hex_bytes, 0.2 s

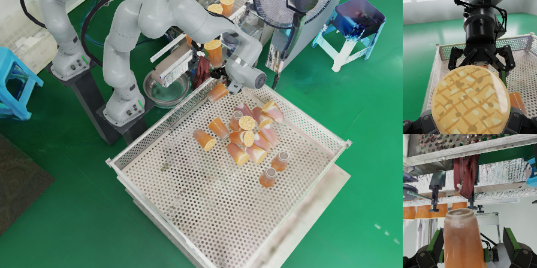R 86 1238 1040, -47 55 69, -82 0 -57, 88. L 69 1190 1098, 59 26 -77, -80 2 -60, 80. Camera 1399, 0 88 47, 100 0 0

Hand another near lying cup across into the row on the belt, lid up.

8FC8C67BB8008D07DE00E7DC81E6C888079F7BD8ED
